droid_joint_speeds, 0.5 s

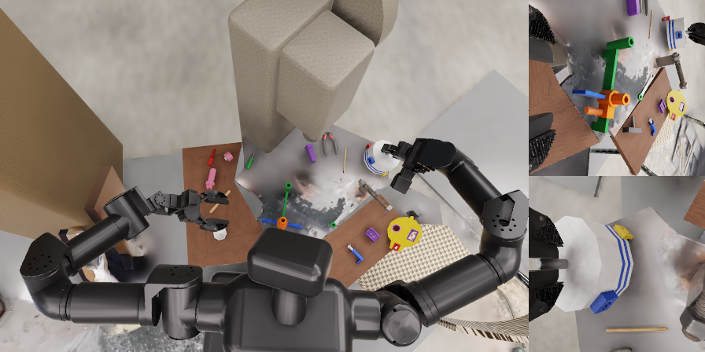R joints 71 -119 -49 -82 35 -28 25, 553 -379 97, 41 11 -90, 30 92 25, 12. L joints -37 93 -69 -123 44 -7 -40, 286 186 132, 8 -82 -57, -100 -9 0, 55. Camera 20 58 1302, 32 1 -95, 6 -100 1

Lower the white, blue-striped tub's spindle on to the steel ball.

[-0.05, 0.41, -0.09, -0.41, -0.37, 0.24, -0.18, 1.00, -0.05, -0.55, 0.04, 0.02, 0.89, 0.46, 0.20, 0.66]
